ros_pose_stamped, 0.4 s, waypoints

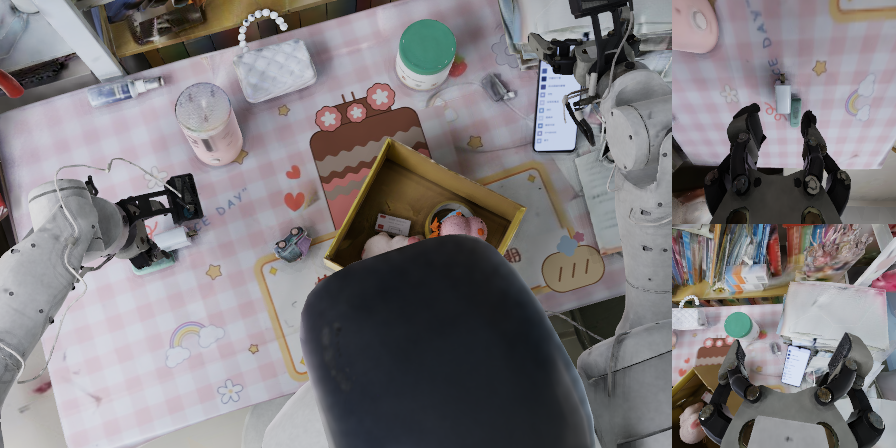R 456 -424 255, 82 -6 -57, -8 -100 -1, 120. L 407 236 84, -1 -28 -96, -100 3 0, 52. Camera 135 40 1337, 15 -6 -99, -34 -94 0
right_pose: {position: {x: 0.4565, y: -0.4241, z: 0.2555}, orientation: {x: 0.884, y: -0.039, z: 0.466, w: 0.015}}
right_gripper: {position: 0.1202}
left_pose: {position: {x: 0.4066, y: 0.2357, z: 0.0845}, orientation: {x: 0.688, y: -0.712, z: 0.099, w: 0.100}}
left_gripper: {position: 0.0524}

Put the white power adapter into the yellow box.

right_pose: {position: {x: 0.4565, y: -0.4243, z: 0.2554}, orientation: {x: 0.884, y: -0.040, z: 0.466, w: 0.014}}
left_pose: {position: {x: 0.4033, y: 0.2210, z: 0.0339}, orientation: {x: 0.686, y: -0.717, z: 0.086, w: 0.094}}
left_gripper: {position: 0.0517}
